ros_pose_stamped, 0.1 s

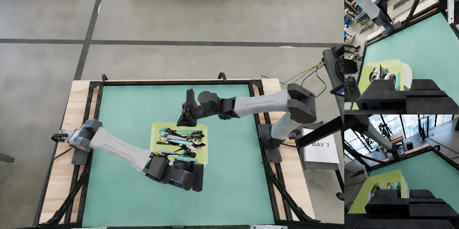R 57 -10 144, -6 90 -43, 95 -9 -32, 4. L -125 -39 141, 28 -65 -70, -90 7 -43, 7. Camera -297 19 1019, 42 0 -91, -1 -100 -1
right_pose: {position: {x: 0.0573, y: -0.0101, z: 0.1444}, orientation: {x: -0.678, y: -0.506, z: -0.290, w: 0.449}}
right_gripper: {position: 0.0044}
left_pose: {position: {x: -0.1251, y: -0.0388, z: 0.1410}, orientation: {x: 0.570, y: -0.726, z: 0.371, w: 0.098}}
left_gripper: {position: 0.0074}

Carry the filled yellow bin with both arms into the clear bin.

right_pose: {position: {x: 0.0613, y: -0.0114, z: 0.1328}, orientation: {x: -0.680, y: -0.507, z: -0.280, w: 0.449}}
right_gripper: {position: 0.0000}
left_pose: {position: {x: -0.1190, y: -0.0387, z: 0.1331}, orientation: {x: 0.572, y: -0.727, z: 0.368, w: 0.098}}
left_gripper: {position: 0.0000}
